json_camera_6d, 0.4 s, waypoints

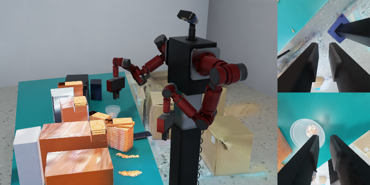R -170 34 2191, -1 94 34, 64 -26 72, 18. L 157 262 1712, -1 94 34, 50 -29 82, 17. Camera 935, 0 -94 -34
{"right": {"position": [-0.170, 0.034, 2.191], "rotation": [-0.766, -0.228, 0.601, 0.643, -0.257, 0.721], "gripper": 0.018}, "left": {"position": [0.157, 0.262, 1.712], "rotation": [-0.867, -0.175, 0.466, 0.498, -0.294, 0.816], "gripper": 0.017}}

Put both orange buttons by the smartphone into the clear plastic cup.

{"done": true}
